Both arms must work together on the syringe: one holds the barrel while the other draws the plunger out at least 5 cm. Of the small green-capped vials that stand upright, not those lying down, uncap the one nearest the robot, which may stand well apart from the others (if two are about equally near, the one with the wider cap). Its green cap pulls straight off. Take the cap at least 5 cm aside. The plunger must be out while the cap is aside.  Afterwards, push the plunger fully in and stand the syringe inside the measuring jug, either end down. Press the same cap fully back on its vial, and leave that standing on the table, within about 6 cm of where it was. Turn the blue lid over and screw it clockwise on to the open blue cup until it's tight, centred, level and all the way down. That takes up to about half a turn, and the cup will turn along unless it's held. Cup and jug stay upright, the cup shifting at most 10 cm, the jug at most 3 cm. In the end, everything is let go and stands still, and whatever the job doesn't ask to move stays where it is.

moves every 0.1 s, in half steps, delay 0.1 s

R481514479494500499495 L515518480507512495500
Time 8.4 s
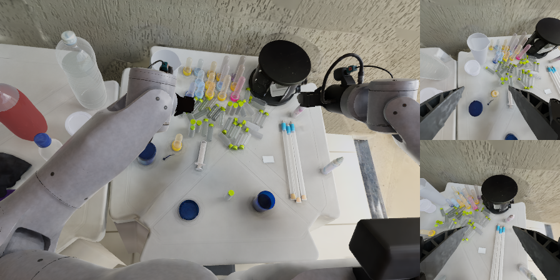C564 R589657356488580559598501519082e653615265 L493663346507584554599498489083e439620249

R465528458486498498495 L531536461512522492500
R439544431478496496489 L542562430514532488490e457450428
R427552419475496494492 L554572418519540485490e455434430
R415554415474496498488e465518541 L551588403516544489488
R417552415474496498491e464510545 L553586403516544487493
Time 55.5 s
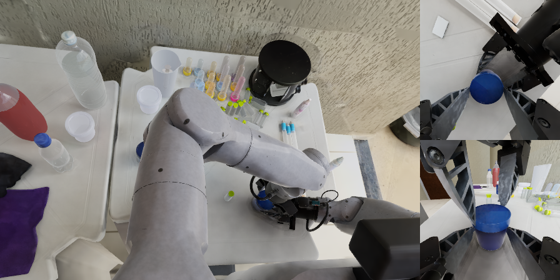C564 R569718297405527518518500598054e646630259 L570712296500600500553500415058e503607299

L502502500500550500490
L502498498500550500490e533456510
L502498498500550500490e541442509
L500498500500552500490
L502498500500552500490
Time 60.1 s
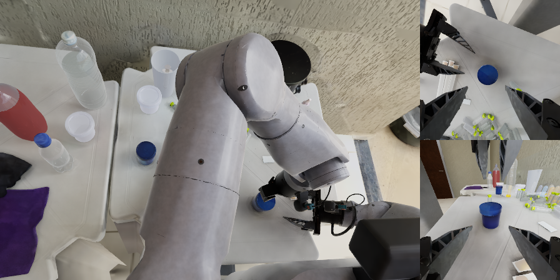C564 R586713294405527517518500598067e652624253 L571694299500600501406500465070e514577301

hold
hold
hold
hold
hold
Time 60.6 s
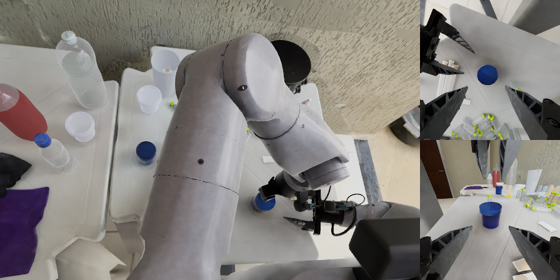C564 R586713294405527517518500598067e652624253 L571694299500600501406500465070e514577301

hold
hold
hold
hold
hold
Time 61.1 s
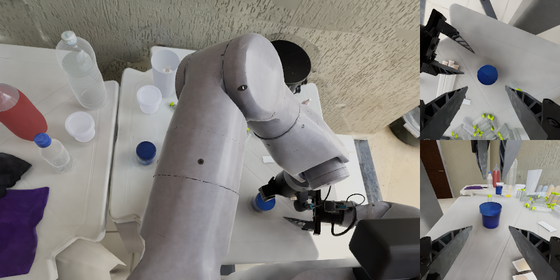C564 R586713294405527517518500598067e652624253 L571694299500600501406500465070e514577301

done
